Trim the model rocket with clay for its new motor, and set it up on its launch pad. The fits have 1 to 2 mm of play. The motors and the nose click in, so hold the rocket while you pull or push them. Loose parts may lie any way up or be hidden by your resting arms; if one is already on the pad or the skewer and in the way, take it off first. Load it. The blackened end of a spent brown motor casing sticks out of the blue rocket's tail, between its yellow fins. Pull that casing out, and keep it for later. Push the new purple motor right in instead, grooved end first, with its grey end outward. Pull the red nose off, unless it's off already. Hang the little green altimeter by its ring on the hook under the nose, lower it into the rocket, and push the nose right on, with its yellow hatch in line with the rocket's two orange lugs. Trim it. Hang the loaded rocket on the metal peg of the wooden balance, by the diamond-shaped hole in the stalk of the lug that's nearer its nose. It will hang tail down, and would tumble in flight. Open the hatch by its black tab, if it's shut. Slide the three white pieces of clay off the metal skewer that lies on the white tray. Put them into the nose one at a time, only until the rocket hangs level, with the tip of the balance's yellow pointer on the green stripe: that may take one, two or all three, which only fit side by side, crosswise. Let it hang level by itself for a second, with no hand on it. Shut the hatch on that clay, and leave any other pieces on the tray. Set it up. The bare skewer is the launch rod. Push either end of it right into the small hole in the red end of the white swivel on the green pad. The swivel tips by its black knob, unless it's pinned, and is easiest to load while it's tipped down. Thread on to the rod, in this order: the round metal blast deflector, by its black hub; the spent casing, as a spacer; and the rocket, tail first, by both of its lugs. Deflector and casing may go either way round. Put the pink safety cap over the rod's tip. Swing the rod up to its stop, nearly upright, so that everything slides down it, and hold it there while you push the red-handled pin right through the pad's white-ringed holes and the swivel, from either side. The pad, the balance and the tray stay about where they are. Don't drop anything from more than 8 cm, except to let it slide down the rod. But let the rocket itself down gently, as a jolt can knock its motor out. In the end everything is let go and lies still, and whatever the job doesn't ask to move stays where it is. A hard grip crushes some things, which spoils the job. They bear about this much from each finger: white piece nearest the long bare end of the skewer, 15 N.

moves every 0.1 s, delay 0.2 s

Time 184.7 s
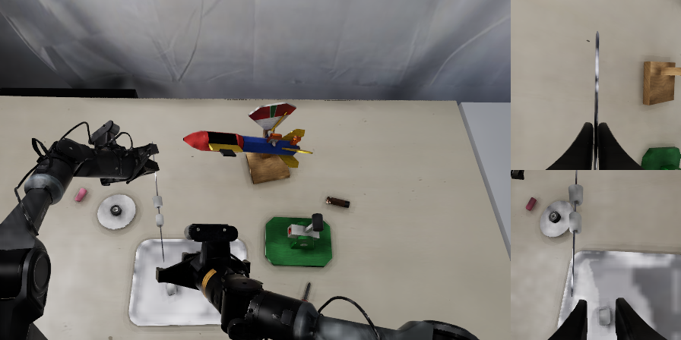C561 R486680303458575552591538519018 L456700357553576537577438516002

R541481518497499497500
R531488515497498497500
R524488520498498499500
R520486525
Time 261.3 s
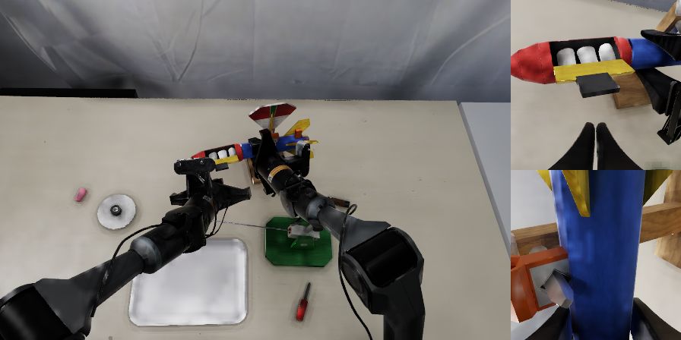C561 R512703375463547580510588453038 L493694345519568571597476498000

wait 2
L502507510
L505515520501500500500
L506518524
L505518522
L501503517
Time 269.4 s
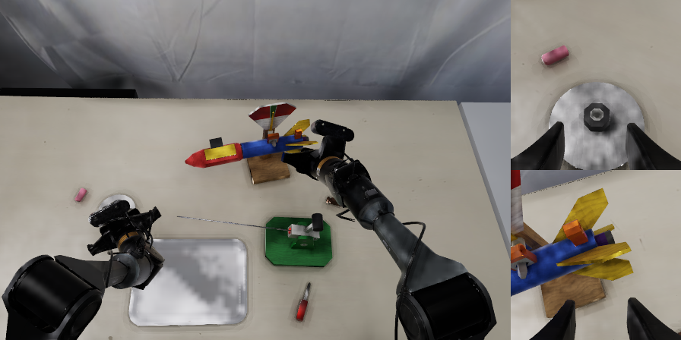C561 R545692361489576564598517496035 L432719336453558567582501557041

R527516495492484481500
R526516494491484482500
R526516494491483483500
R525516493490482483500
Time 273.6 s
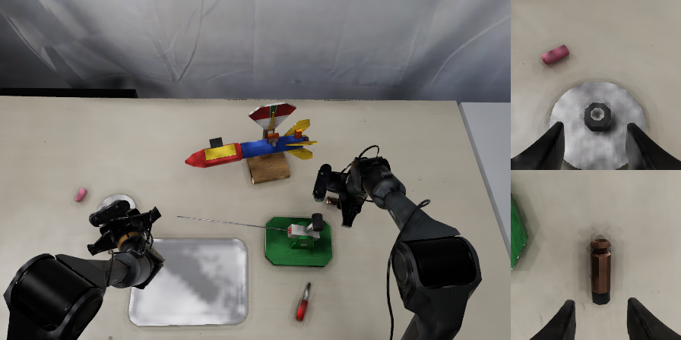C561 R570721348506598519525480595035 L431721337452558566582502557041

R499514506 L497508512
R500511506 L498507510
R500509506 L499507509
R500509505 L499507509
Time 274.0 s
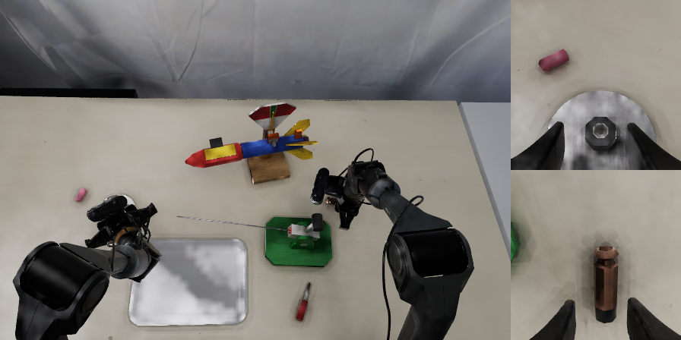C561 R570726348506598519524480595034 L429723341452557567582503557041

R500509505 L499507509
R500509505 L499507508
R499506505 L501505506
R499503504 L502503504
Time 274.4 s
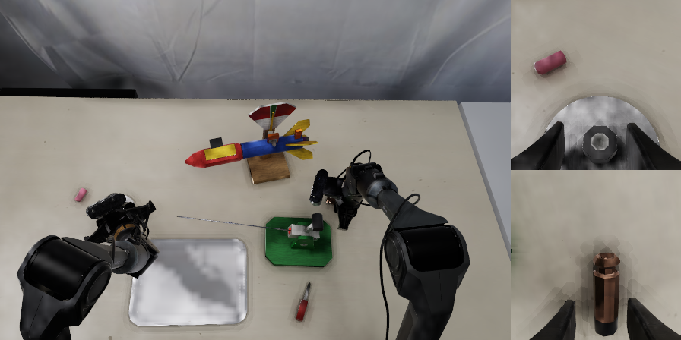C561 R570729349506598519524480595034 L427725343452557567582502557041

R499501503 L503502503
R500500504 L502502502
R500500504 L502502502
R500500503501500501466 L502502502500501499460
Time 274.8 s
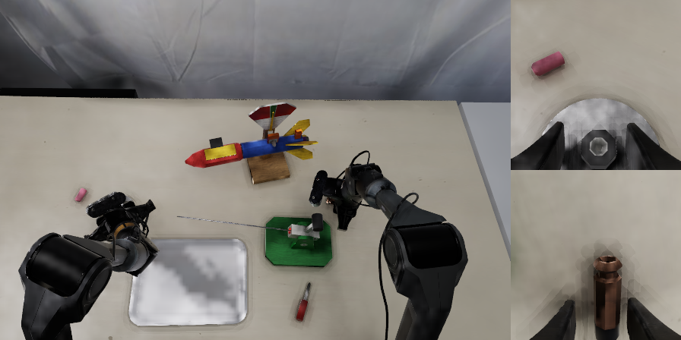C561 R570730349506598519524480595034 L427726343452557567582502557041

R499500502501500501466 L502502501500501499460
R499500501501500500481 L502501501500501499476
R499500501501500500484 L501501500500501499478
R499500500500500500484 L501501500500501500478
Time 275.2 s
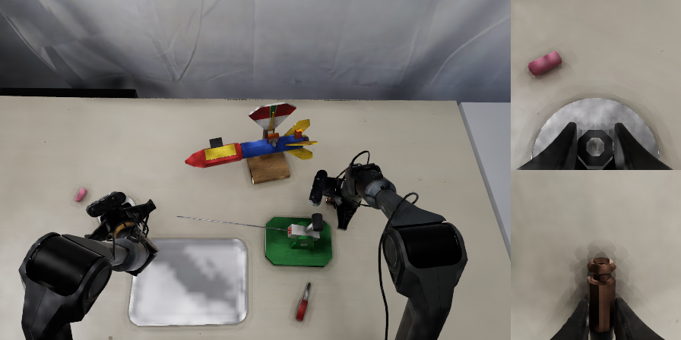C561 R570730350506598520524479595016 L427726344453557567583501556023

R500500499499500500484 L500501499500500500478
hold
hold
hold
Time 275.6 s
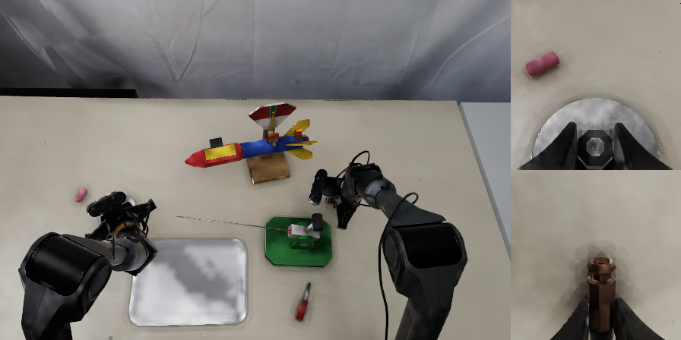C561 R570730350506598521524479595016 L428726344454557568583501556023

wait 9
L501489500500500499490
L502477500500500497490
L508477503501500490490
L515480508504500483490
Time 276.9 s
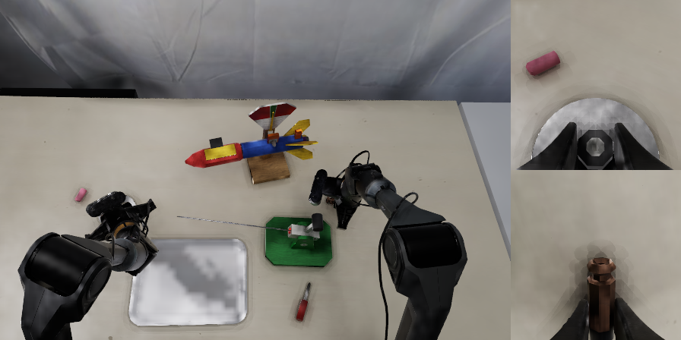C561 R570730350506598520524479595016 L428725343454558567583501556023

L519485510504500478490
L523486512505500476490
L525483513505500475490
L526481514505500474490
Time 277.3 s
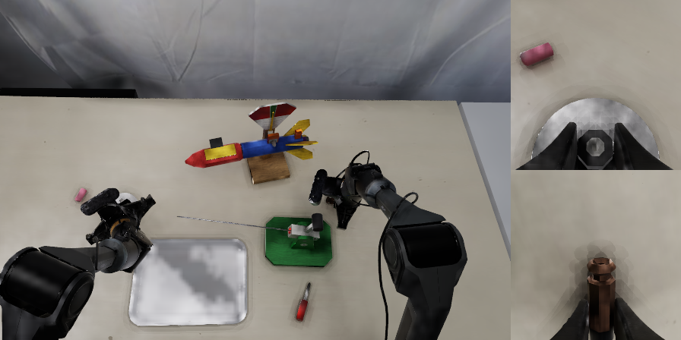C561 R570730350506598520524479595016 L432722343465566566580484558023

L526478512505500474490
L526477511504501474490
L527475508503501475490
L526473506502501475490
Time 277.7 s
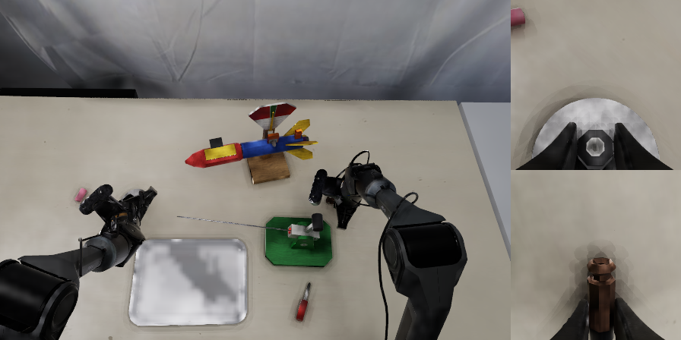C561 R570730350506598520524479595016 L439720345483572567571461559023

L526471504500500475490
L525470502499500475490
L524468498498500475490
L523468495497500476490
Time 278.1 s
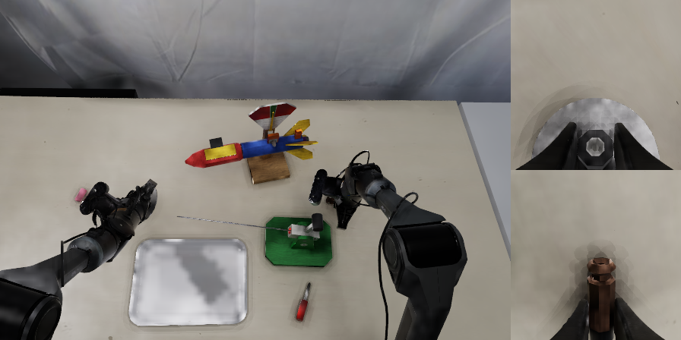C561 R570730350506598520524479595016 L447716344502576565556445562023

L522466491495499476490
L521465488493499477490
L517465483491499479490
L515465479489499480490
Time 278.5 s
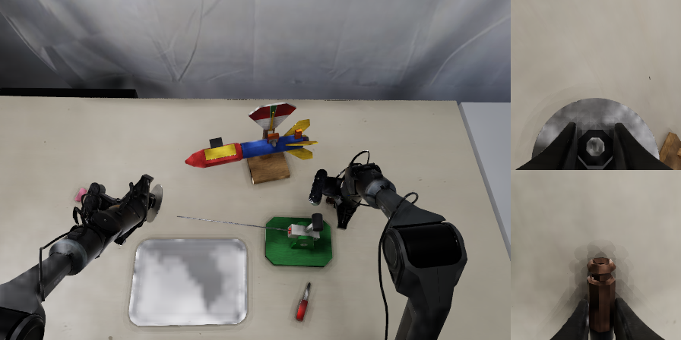C561 R570730350506598520524479595016 L453709340522577560538437568023

L511469479490499483490
L508472481492499487490
L506476485494500491490
L504478489496500493490
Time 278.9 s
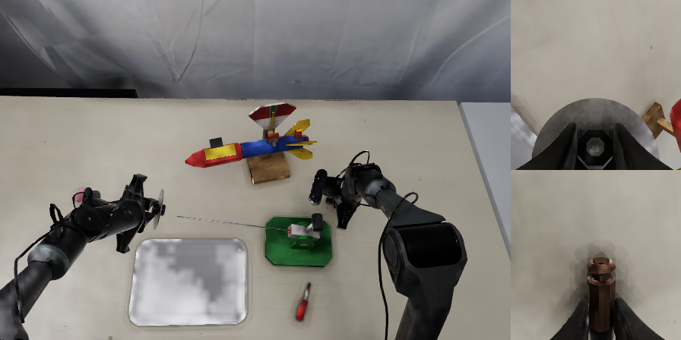C561 R570730350506598520524479595016 L457702332536580549523442578023

L503481494499500495490
L505483498501500497490
L507485500
L509487500502501498490
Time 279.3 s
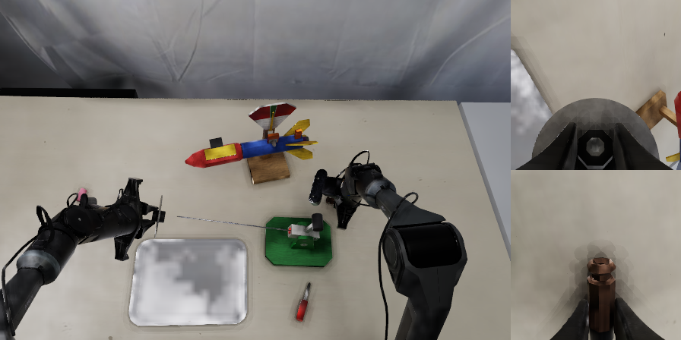C561 R570730350506598520524479595016 L458700328540580544518446582023

L511487500502501498490
L511487500502502498490
L509487501503502499490
L507487502503502499490
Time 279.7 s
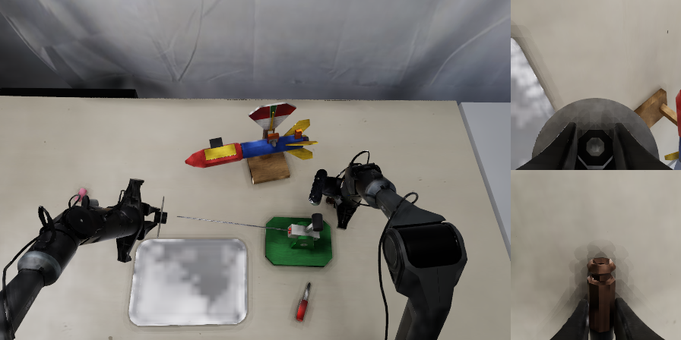C561 R570730350506598520524479595016 L460700327540581543516447584023

L505486503504502500490
L504486503504502500490
L504486504504502500490
L504486504504502500490
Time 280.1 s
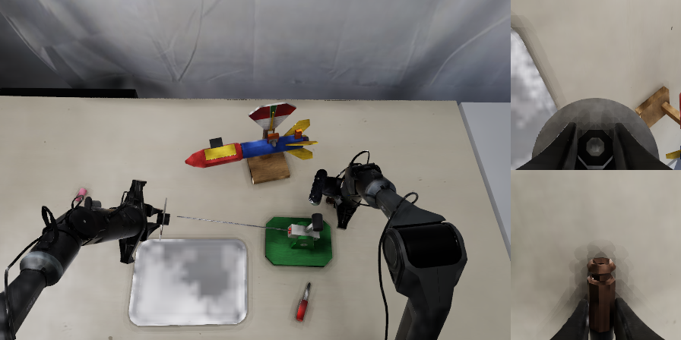C561 R570730350506598520524479595016 L461700327541581542516448584023

L503489503504501499490
L501493501
L501497500
hold
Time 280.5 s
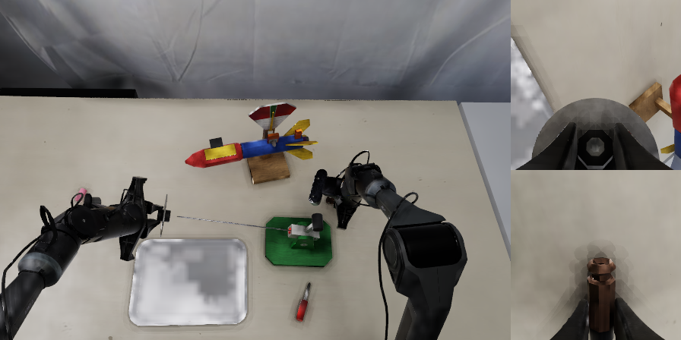C561 R570730350506598520524479595016 L461697328541579545517445582023

hold
hold
hold
hold
